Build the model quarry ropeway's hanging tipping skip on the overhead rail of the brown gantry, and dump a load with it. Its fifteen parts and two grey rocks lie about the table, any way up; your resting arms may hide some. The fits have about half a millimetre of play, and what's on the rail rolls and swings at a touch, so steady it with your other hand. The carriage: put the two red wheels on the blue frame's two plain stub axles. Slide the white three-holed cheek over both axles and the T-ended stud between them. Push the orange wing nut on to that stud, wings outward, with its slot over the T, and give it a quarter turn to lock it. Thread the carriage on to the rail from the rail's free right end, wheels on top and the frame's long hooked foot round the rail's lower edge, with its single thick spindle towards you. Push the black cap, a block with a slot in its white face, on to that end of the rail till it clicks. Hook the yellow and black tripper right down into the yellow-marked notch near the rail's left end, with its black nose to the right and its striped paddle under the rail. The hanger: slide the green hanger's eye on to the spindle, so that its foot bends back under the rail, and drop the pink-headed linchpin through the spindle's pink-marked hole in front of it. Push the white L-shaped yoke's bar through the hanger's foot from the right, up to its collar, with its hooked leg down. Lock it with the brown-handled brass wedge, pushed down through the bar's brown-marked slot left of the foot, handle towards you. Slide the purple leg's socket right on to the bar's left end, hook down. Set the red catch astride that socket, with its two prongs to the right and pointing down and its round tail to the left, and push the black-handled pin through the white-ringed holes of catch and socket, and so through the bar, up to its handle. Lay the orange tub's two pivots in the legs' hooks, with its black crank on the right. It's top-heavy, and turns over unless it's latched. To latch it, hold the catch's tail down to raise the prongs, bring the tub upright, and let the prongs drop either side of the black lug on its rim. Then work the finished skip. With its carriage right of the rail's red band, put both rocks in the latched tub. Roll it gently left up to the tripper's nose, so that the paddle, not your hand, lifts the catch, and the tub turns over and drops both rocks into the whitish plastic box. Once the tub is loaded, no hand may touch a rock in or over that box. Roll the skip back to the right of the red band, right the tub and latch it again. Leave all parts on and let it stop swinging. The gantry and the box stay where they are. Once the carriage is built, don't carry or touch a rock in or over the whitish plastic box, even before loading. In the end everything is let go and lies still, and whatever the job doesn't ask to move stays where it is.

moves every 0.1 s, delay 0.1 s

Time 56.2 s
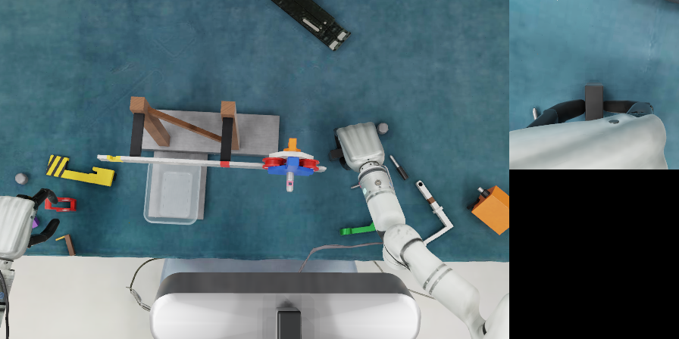C579 R553777318475597495481500598019e602702229 L410737281553580528502466594028e387662207

R500500501500500500493
R500492500
R500484500
R499479501
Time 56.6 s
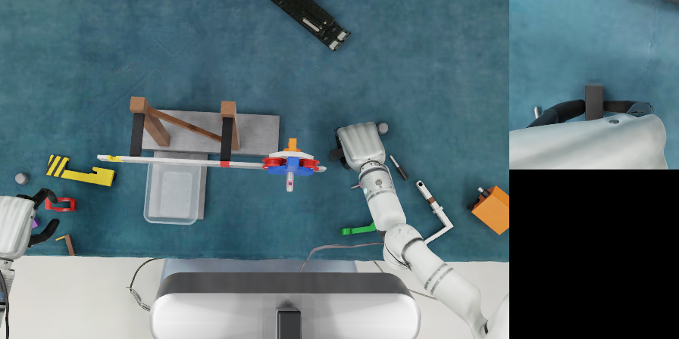C579 R554775318475597495482501598019e602701230 L410737281553580528502466594028e387662207

R499479501
R499487500
R499495500
hold
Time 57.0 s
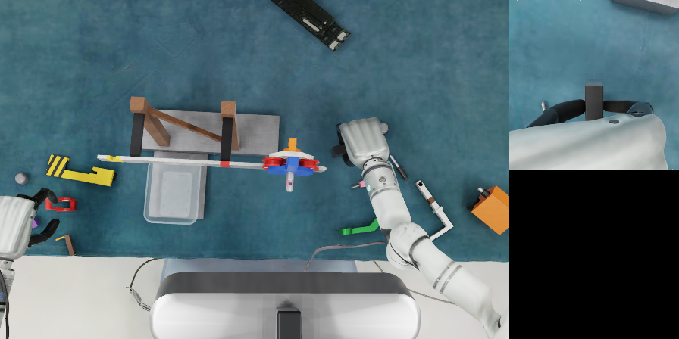C579 R554769318475597495482500598019e605697231 L410737281553580528502466594028e387662207

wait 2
R498491497500501507490
R498482493499502515490
R499470489499503524490
R499462486499504530490
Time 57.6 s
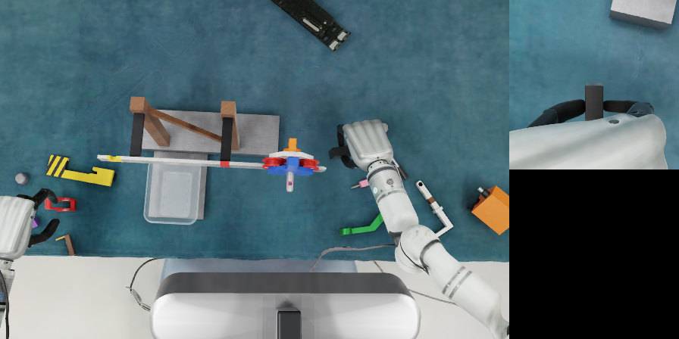C579 R552764316460592495483499599019e609696226 L410737281553580528502466594029e387662207

R498458483498504533490
R497456483498504535490
R497454483498504536490
R497454482498505536490
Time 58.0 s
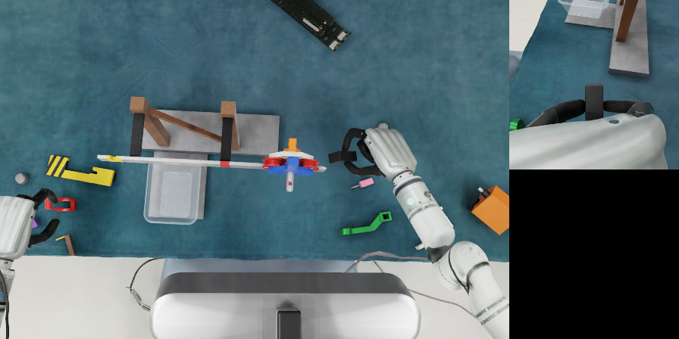C579 R551747309422562496491496600019e614696210 L410737281553580528502466594029e387662207

R496454482498505536490
R496454482498505537490
R496457483499504535490
R496460484499504532490
